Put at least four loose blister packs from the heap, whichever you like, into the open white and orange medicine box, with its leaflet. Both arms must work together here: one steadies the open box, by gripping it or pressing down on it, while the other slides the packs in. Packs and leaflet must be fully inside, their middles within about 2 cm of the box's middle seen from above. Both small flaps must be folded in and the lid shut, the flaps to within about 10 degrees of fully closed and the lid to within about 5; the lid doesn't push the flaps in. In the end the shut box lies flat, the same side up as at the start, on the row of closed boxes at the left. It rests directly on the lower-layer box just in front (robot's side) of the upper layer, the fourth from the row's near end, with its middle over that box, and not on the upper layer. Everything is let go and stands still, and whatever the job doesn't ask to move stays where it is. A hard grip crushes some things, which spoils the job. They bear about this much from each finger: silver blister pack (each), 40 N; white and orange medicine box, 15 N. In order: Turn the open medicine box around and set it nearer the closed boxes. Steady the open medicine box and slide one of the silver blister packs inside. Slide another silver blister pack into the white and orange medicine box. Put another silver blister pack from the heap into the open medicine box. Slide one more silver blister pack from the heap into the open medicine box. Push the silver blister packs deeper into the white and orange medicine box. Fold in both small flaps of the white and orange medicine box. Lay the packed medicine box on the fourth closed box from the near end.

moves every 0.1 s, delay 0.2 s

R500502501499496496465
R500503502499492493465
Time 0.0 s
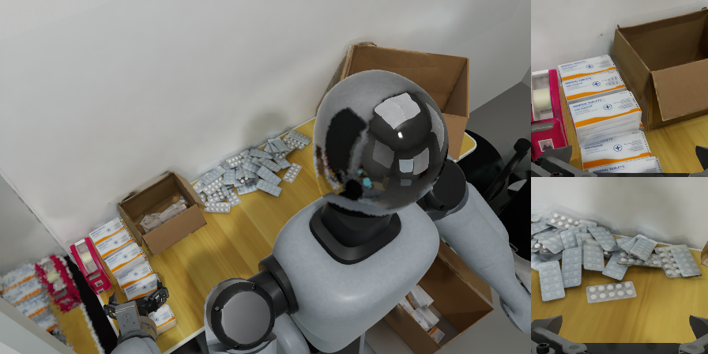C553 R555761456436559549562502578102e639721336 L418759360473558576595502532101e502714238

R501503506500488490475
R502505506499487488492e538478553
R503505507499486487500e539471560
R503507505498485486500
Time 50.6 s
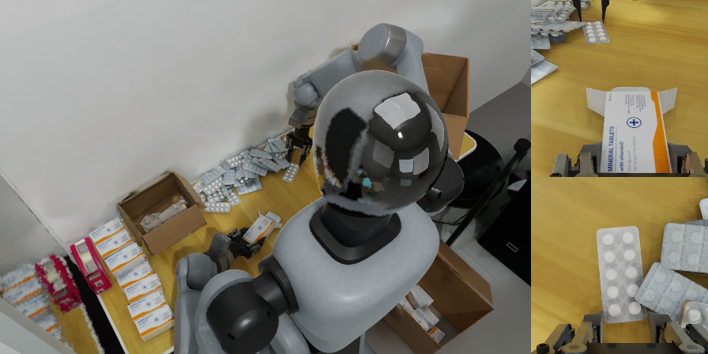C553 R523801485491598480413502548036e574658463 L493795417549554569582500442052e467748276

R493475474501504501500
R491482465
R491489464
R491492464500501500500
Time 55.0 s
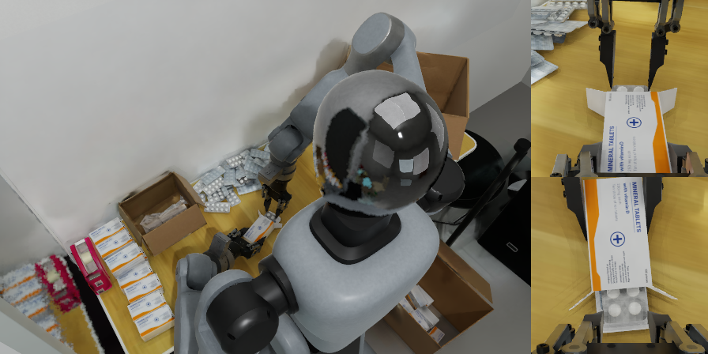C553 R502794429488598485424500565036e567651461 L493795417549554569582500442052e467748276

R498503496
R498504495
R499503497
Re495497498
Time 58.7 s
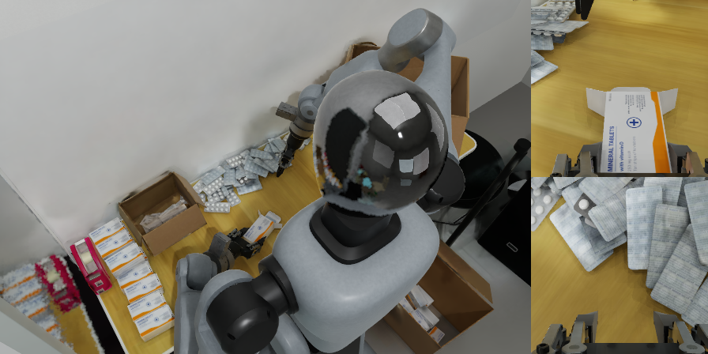C553 R508789471469594488534523591046e589649460 L493795417549554569582500442052e467748276

R502504514500508500500
R499507510499508500500e488499501
R498507510499507500500e485498501
R501505508500503499500
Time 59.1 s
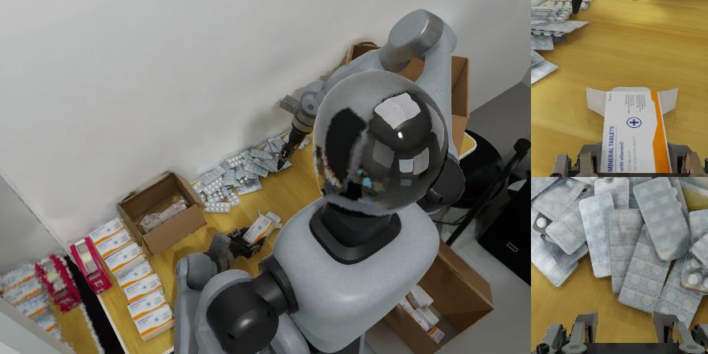C553 R509790477467594491548525584046e589650460 L493795417549554569582500442052e467748276

R500504506
R499506502
R498507501500501500500e488500501
R498507502e486499501
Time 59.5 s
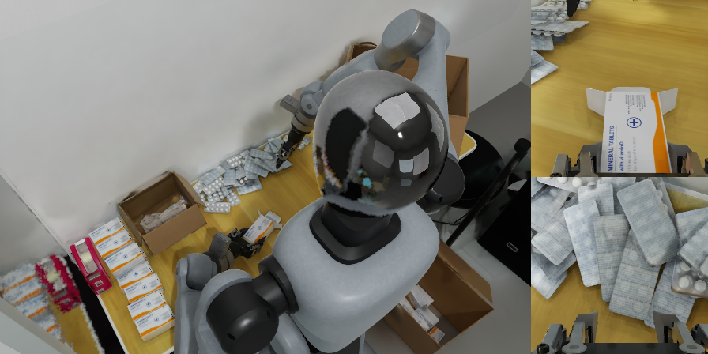C553 R509792479467594491552525582046e585650461 L493795417549554569582500442052e467748276

R500507503
R499505503
R499503501
R499501502
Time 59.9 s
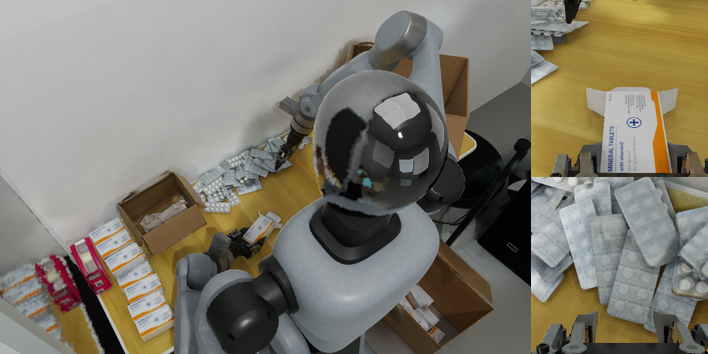C553 R508794480467594491552526581046e582650461 L493795417549554569582500442052e467748276

R499500502
hold
hold
hold
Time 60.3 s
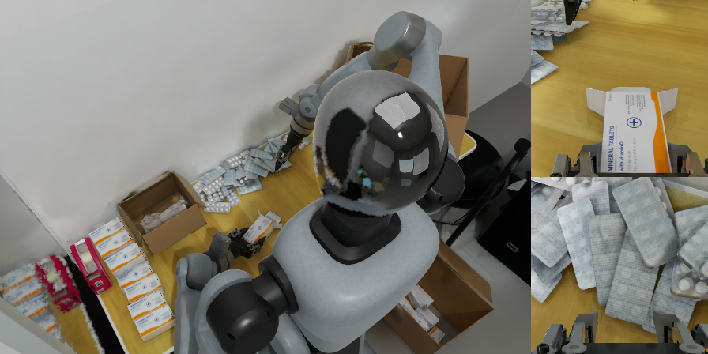C553 R508795480467594492552526581046e581651461 L493795417549554569582500442052e467748276

R500500500500506500500
R500501500500511500500
R501501496499513500500
R501500496499515500500
R499502496500511500500
R498504497500505500500
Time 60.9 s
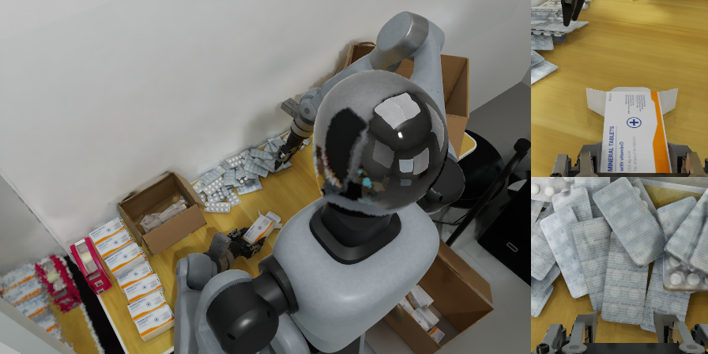C553 R509796481467594497566525571046e583651461 L493795417549554569582500442052e467748276

R498504497499503500500
R499505498
R497505500
R497505500
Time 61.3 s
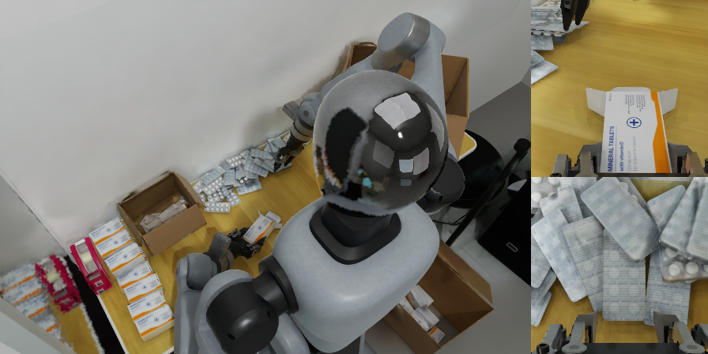C553 R509797480467594500572525565046e584652461 L493795417549554569582500442052e467748276

R498503500
hold
hold
hold
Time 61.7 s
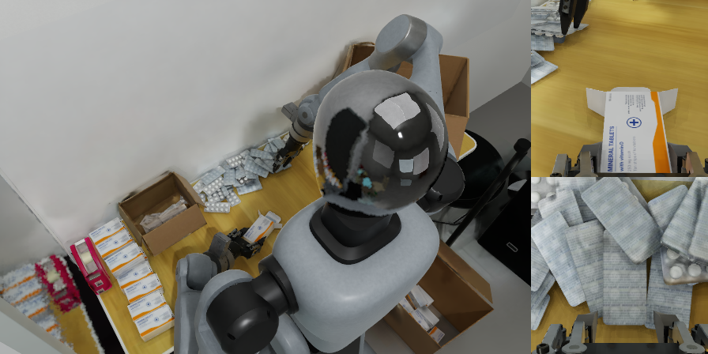C553 R508798480467594500572525565046e583653462 L493795417549554569582500442052e467748276

hold
R499501499499500501500
R499502499498500503500
R501502499
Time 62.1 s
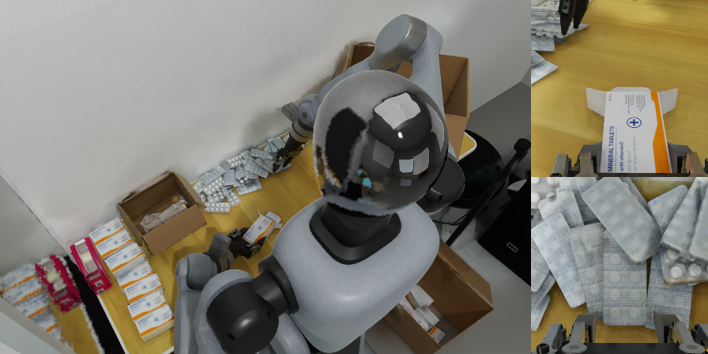C553 R508798480467594500572526565046e583653462 L493795417549554569582500442052e467748276

R503502499
R502502499
R502502499
R502502499
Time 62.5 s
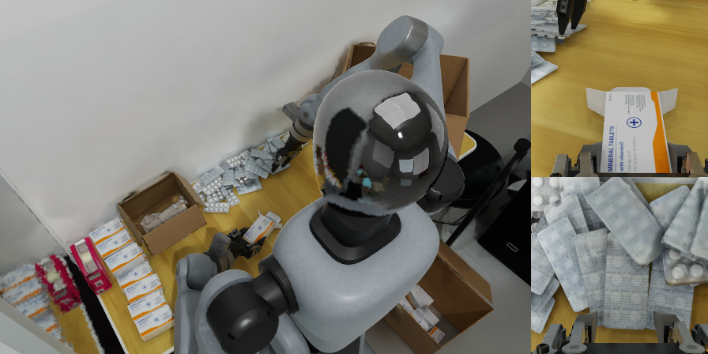C553 R507798480464593498571528565046e583654462 L493795417549554569582500442052e467748276

R503502499
R503502499
R503502499
R503502499
R503502499
R503502499
R503502499
R503502499
R503502499500500499494
R503502499500500499494
R502502499500500499487
R501501499500500500487
R501501498499500500490
R501501498499500500493
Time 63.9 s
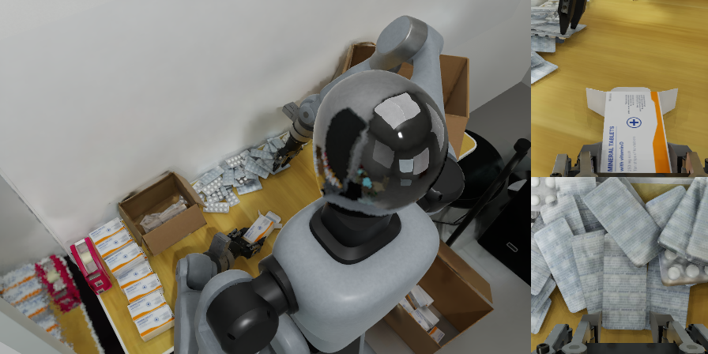C553 R507799481465594499571527565037e583654462 L493795417549554569582500442052e467748276

R502501498500500500494
R502501498500500500494
R501501498499500500504
hold
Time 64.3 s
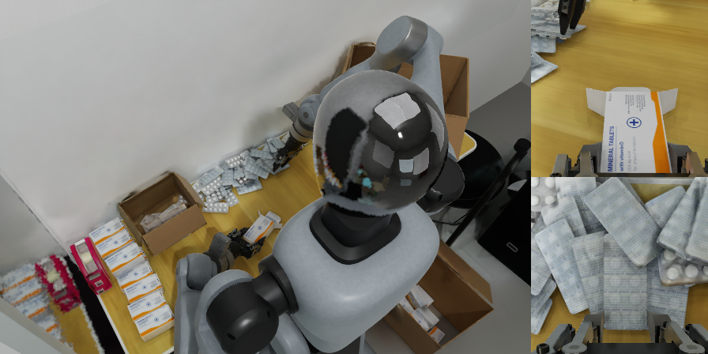C553 R507799480464593499571528565035e583654462 L493795417549554569582500442052e467748276

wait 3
R502499499
R502497499
R506496494
R509495491
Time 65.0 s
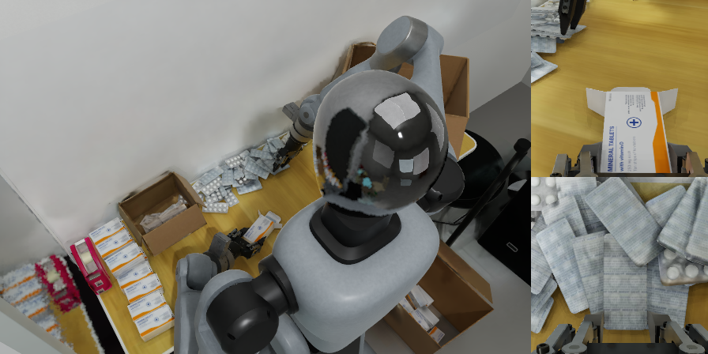C553 R507799480464593498571528565035e584654462 L493795417549554569582500442052e467748276

R511491487501498500500
R511487485502496500500
R504484487502491501500
R499484490503486501500
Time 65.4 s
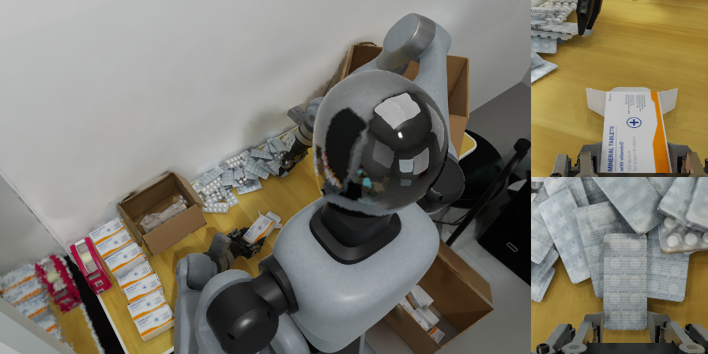C553 R512798474466594497570527566035e587652461 L493795417549554569582500442052e467748276

R497488494504484501500
R496492494503482501500e499495499
R496494494503481501500e497496499
R493493497504482501500
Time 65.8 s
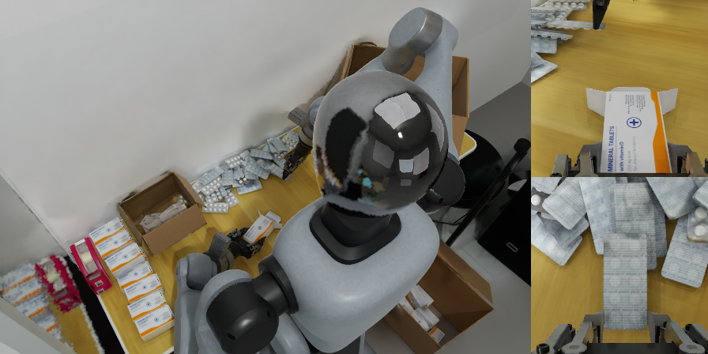C553 R514794468467594493554525580035e589648460 L493795417549554569582500442052e467748276

R494493496504482501500
R494493496504482501500
R495494497504482501500
R495494496504482501500
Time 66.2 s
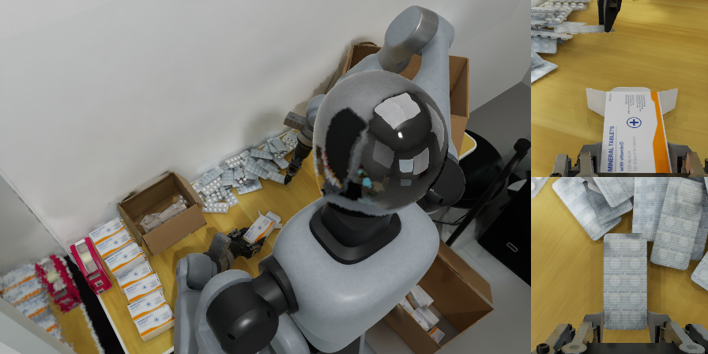C553 R514793463470594487530522593035e586646459 L493795417549554569582500442052e467748276

R495494496504482501500
R495494495504481501500
R495494495504481501500
R495495494503482500500e492496499
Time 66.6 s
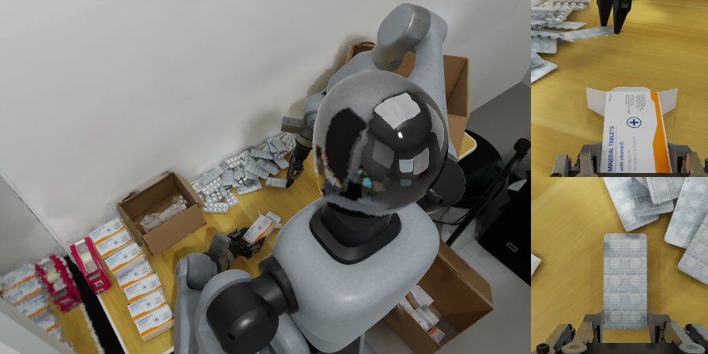C553 R514792460474595484503518598035e581644459 L493795417549554569582500442052e467748276

R495497493503481500500e492498499
R492498493503481502500
R493499493503482502500
R494500493503482501500
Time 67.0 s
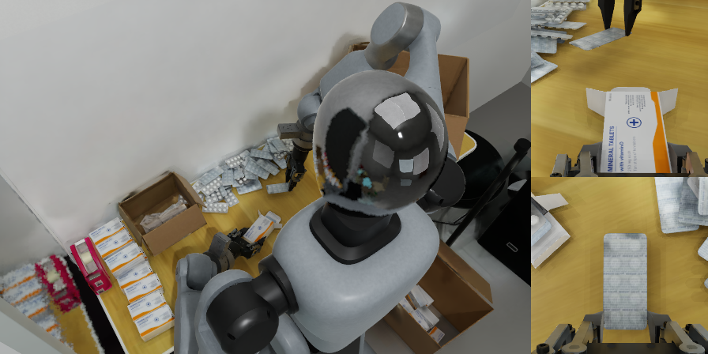C553 R515792456480596481476514596035e576642459 L493795417549554569582500442052e467748276

R496500492503481500500
R496500491504481500500
R496501491503481500500
R496500491503482501500
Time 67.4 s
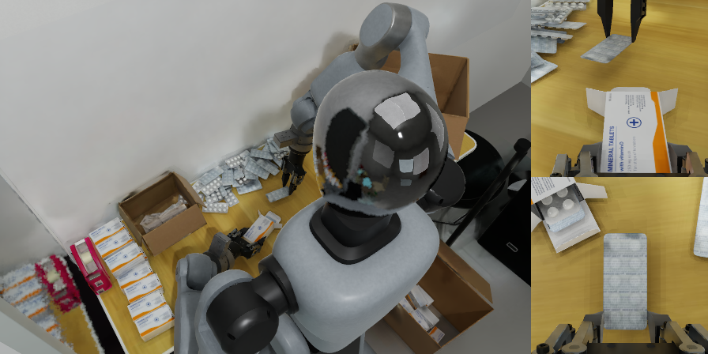C553 R514793452485597480451510586035e570641458 L493795417549554569582500442052e467748276

R496499497502489501500e495499499
R496499496501491500500e497500500
R494499496502489501500
R493498496502488501500
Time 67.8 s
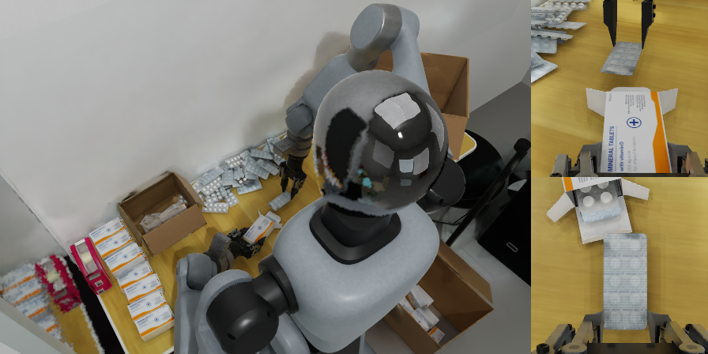C553 R515795448490597480433508574035e565641457 L493795417549554569582500442052e467748276

R494498497501492501500
R495498497501492501500
R495499495502490501500
R496498496501493501500
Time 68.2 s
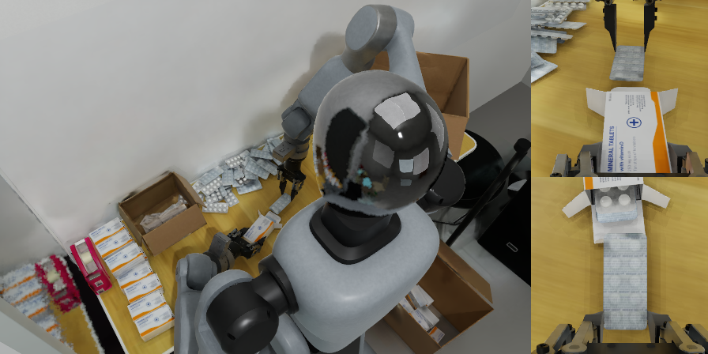C553 R515795446492598481424507564035e562641456 L493795417549554569582500442052e467748276

R496497499e503500501
R496497502e504501501
R494497502
R495497502
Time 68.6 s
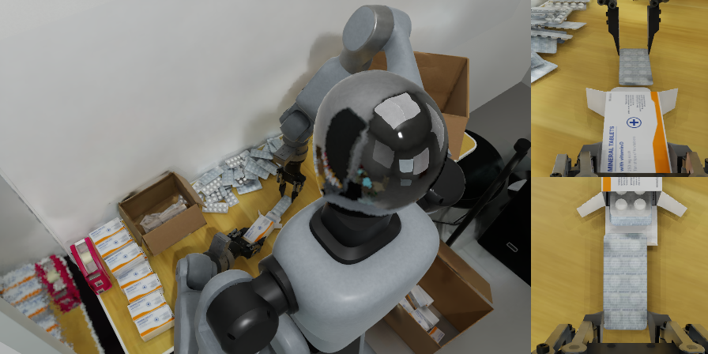C553 R515795445494598481419506558035e561641456 L493795417549554569582500442052e467748276

R495497502
R496498502
R497498502
R498499501
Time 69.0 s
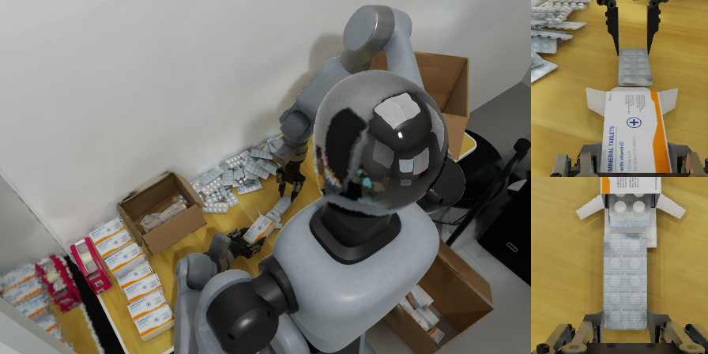C553 R514795445494598481419506558035e561641456 L493795417549554569582500442052e467748276

hold
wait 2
R496500496
R492500491
R489501484
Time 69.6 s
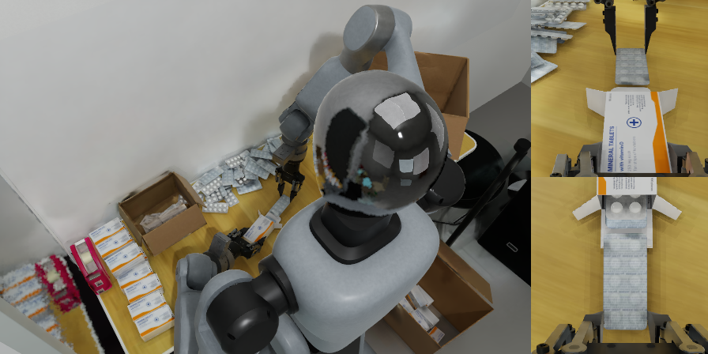C553 R513795445493598481419505558035e561641456 L493795417549554569582500442052e467748276

R488501477
R487501474e497509503
R487501475e499510504
R491501481
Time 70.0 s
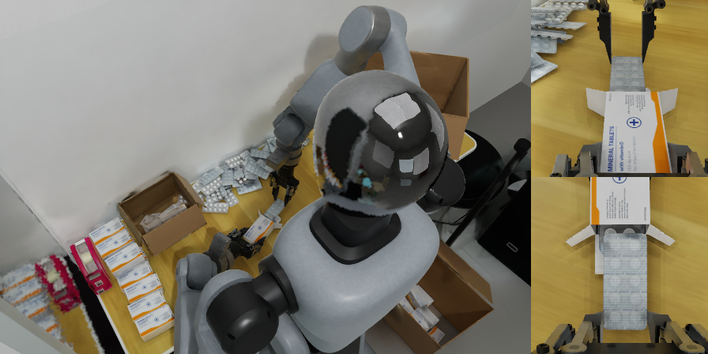C553 R508795440493598482419505559035e558641456 L493795417549554569582500442052e467748276

R493502485
R493502486
R494502485e500508503
R495502487e503509504
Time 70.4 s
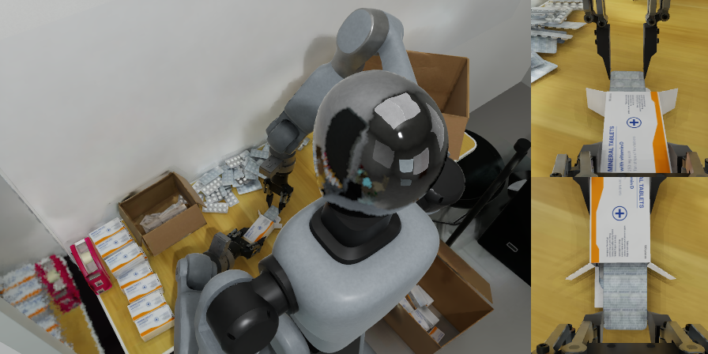C553 R504795434493598482419505559035e558644457 L493795417549554569582500442052e467748276

R497501490
R499501492
R499502492
R498502491
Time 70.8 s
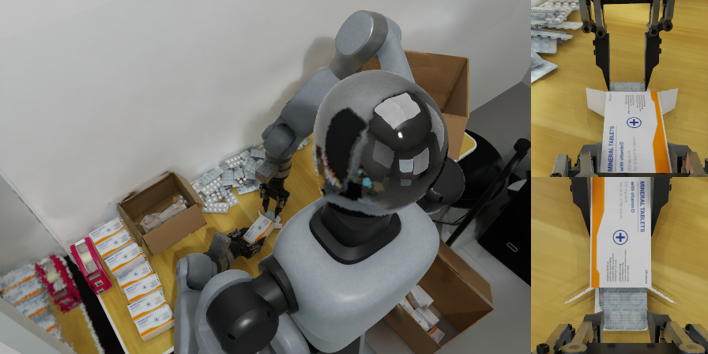C553 R502795430492598482419505558035e557646457 L493795417549554569582500442052e467748276

R498501491e503508503
R498501492e504509504
R499501493
R501501496
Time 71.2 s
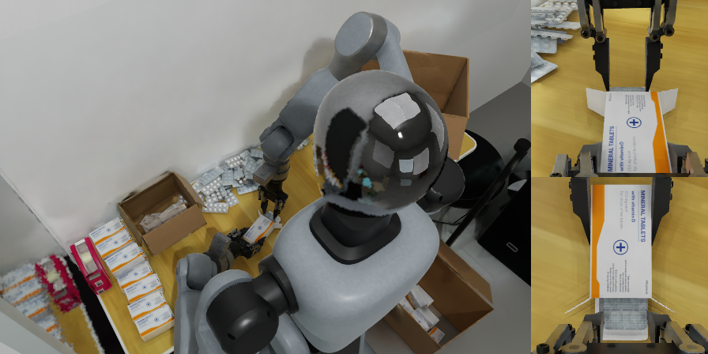C553 R500795428493598482419505558035e557647458 L493795417549554569582500442052e467748276

R502501497
R502502497
R501501498
hold
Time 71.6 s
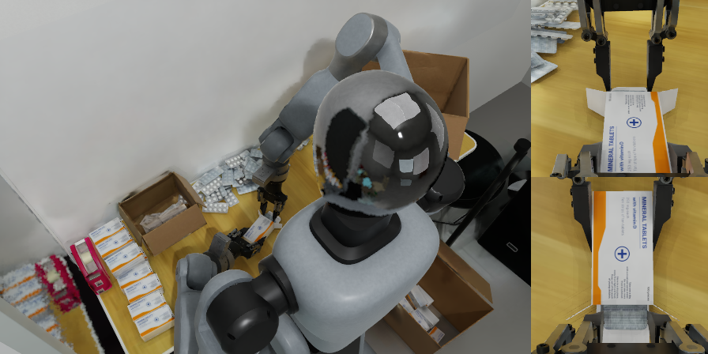C553 R500795427493598482419505558035e558648458 L493795417549554569582500442052e467748276

hold
hold
R500500500500500500514
R500500500500500500511
R500500500500500500507
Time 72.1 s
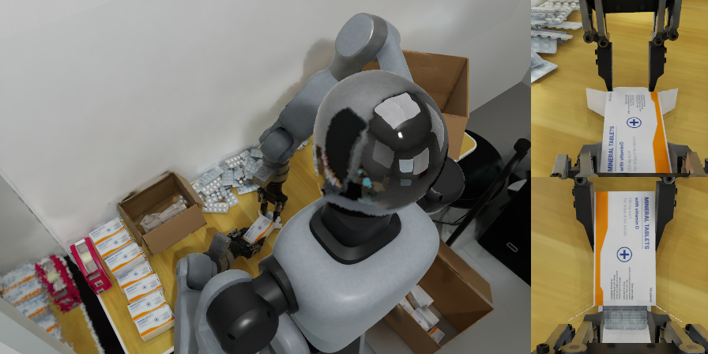C553 R500795427493598481419505558036e558649458 L493795417549554569582500442052e467748276

hold
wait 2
R503500503500500501500
R505500506
R506500508500500502500
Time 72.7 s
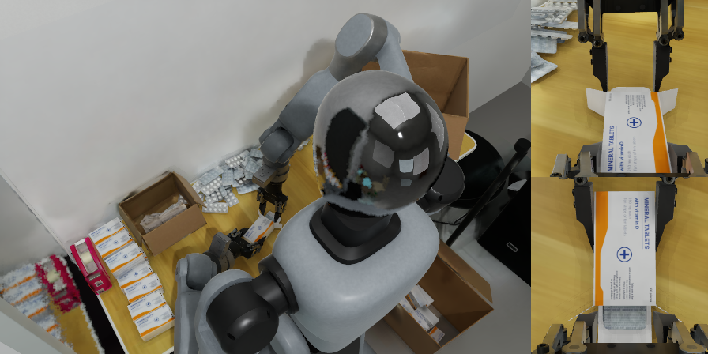C553 R500795427493598481419505558045e558649458 L493795417549554569582500442052e467748276

R504500506
R504500505
R504499505501500501500
R505499507
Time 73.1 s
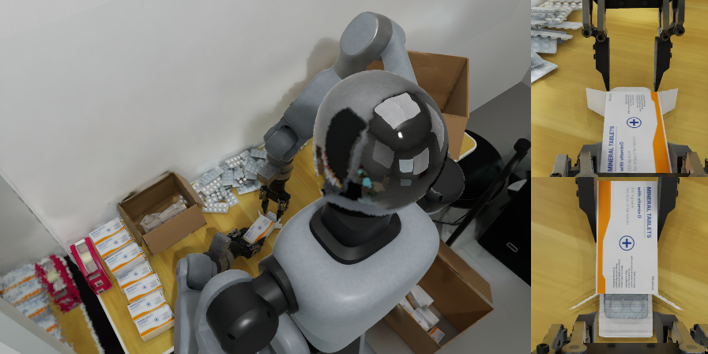C553 R502795428491598481418504558045e561648459 L493795417549554569582500442052e467748276

R506500506
R503500505
R502500503e507502502
R501500502e506502502
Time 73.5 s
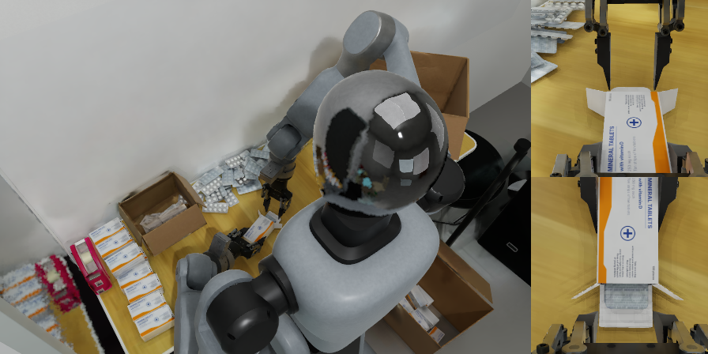C553 R503795430490598482418502558045e562648459 L493795417549554569582500442052e467748276

hold
hold
hold
R500505501501500500494
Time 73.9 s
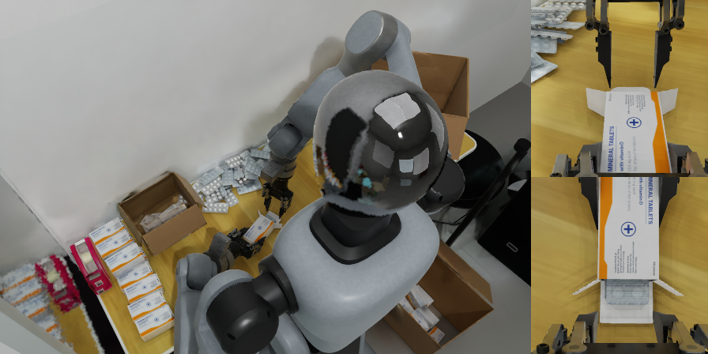C553 R504795431490598482418502558045e563649459 L493795417549554569582500442052e467748276

R500510501502500500494
R500512500502500499487
R500512500502500499487
R497508497499500501487
R495504493495500503489
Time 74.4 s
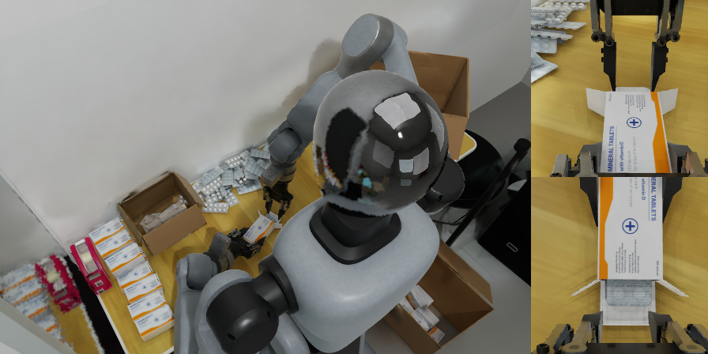C553 R504799431491598484419502558034e562651460 L493795417549554569582500442052e467748276

R492502491492500505492
R490501490491500507500
R492500492493500506500
R495500494494501504500
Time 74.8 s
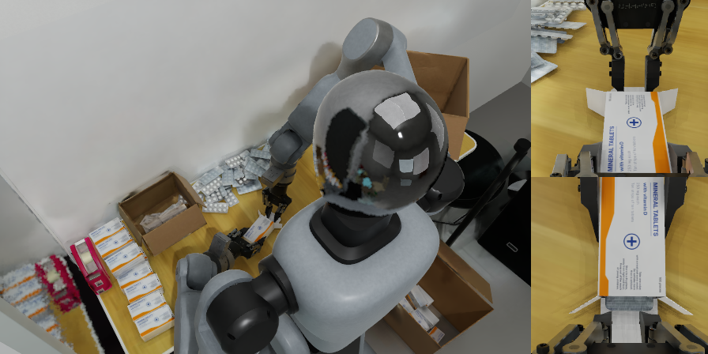C553 R501800427485596476418502557021e563654461 L493795417549554569582500442052e467748276

R500497503500500500500
R506496511505500497500
R506494510506500496500
R509492510505500496500
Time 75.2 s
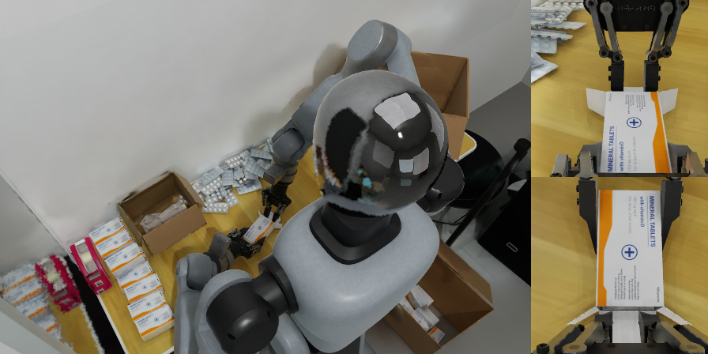C553 R500800426482594472418502558020e566656461 L493795417549554569582500442052e467748276

R509489513505499496500e505488498
R506493509503500498500e505493499
R500497502
hold
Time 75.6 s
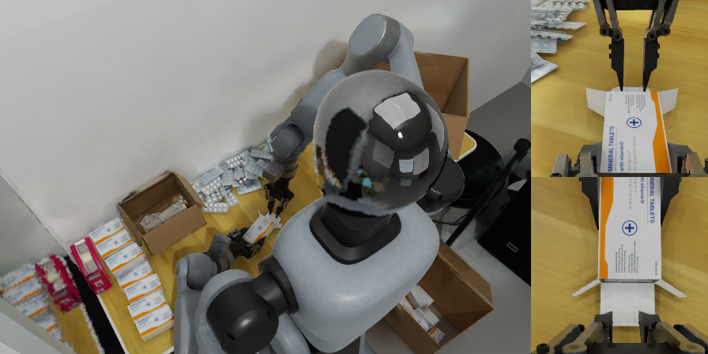C553 R504797431488597479418502558020e566651460 L493795417549554569582500442052e467748276

hold
hold
R501499501500500500540
R500499500500500500540
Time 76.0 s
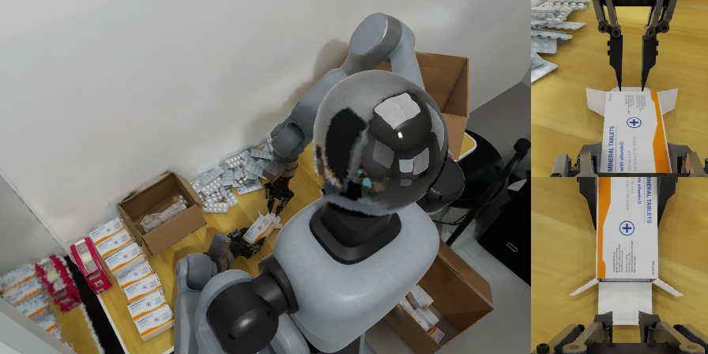C553 R504796431487597479418502558020e567651460 L493795417549554569582500442052e467748276

R500500500500500500540
R500500500500500500540
R500500500500500500540
R500500500500500500527
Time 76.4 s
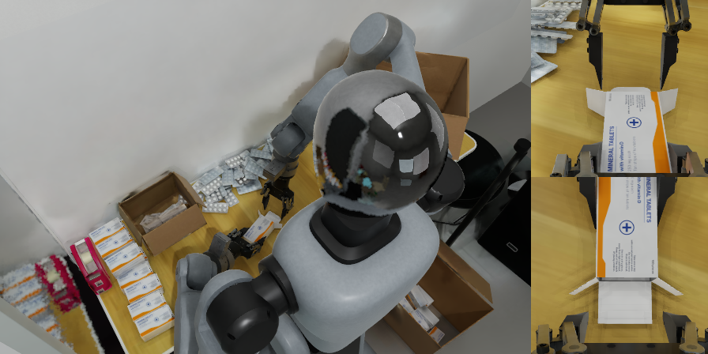C553 R504796431487597479419502558068e567651460 L493795417549554569582500442052e467748276

R500500500500500500512
hold
hold
hold
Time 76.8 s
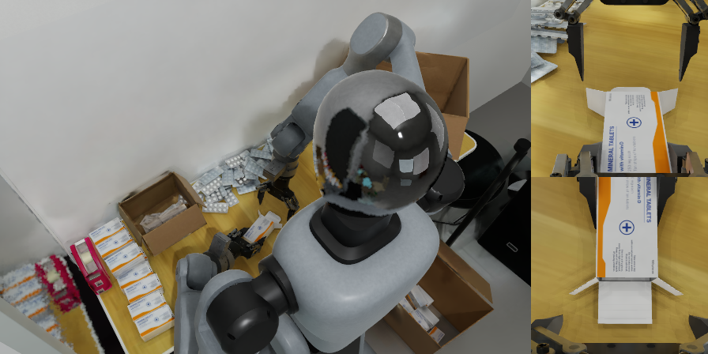C553 R504796431487597479419502558101e567651460 L493795417549554569582500442052e467748276

hold
R498502497
R496504494
R497503494
R496502495
R496502495
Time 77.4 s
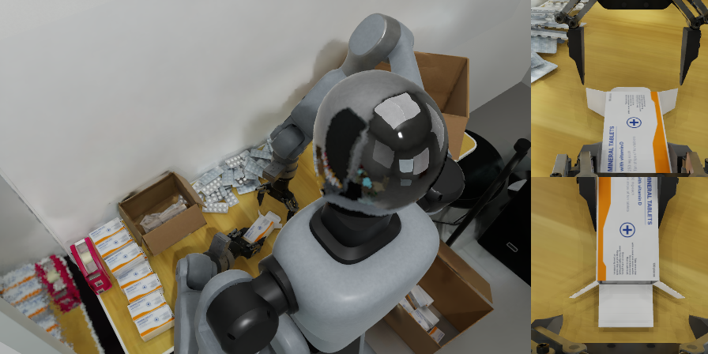C553 R503797430487597479419502558101e566651460 L493795417549554569582500442052e467748276

R495503494
R495503494
R495503494
R496502496
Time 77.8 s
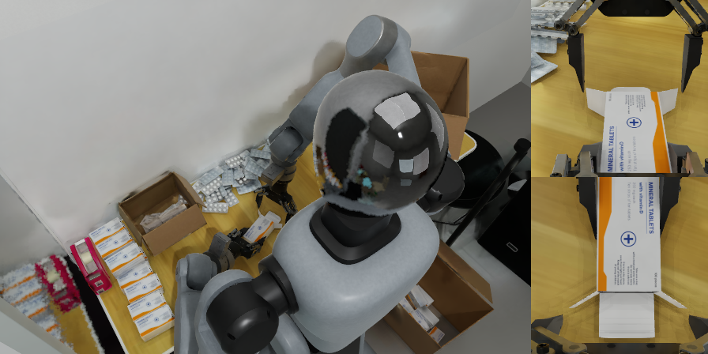C553 R502798428487597479419502558101e565652460 L493795417549554569582500442052e467748276

R498501498
R498500500
hold
hold
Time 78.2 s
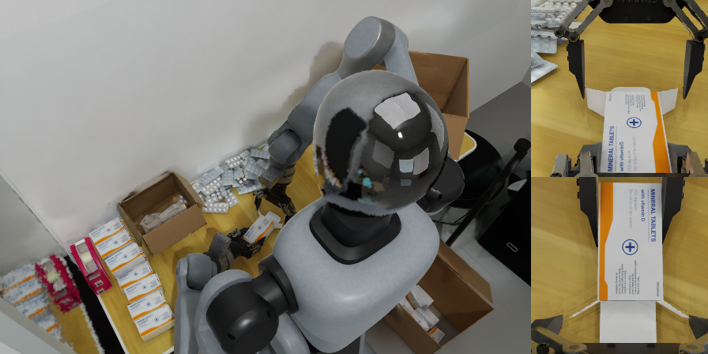C553 R501798427487597479419502558101e564653460 L493795417549554569582500442052e467748276

hold
R500500501500500500494
R501500503500500500494
R501500502500500500488
R500500502500500500488
R500500500500500500488
R499500499500500500488
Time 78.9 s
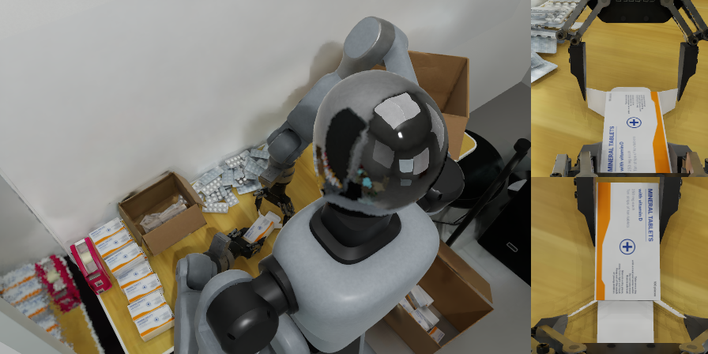C553 R501798427487597479418502558092e563653460 L493795417549554569582500442052e467748276

R499500498500500500488
R499500498500500500488
R499500498500500500488
R499500498500500500488
